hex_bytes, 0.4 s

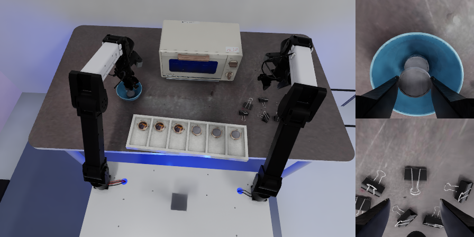R 426 752 581, 0 100 1, 99 0 10, 58. L -211 777 607, 0 100 1, 60 1 -80, 38. Camera 857, 1 87 49, 100 -2 0

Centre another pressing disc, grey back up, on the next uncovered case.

80080080080080080055B8077F97DE800800800B52
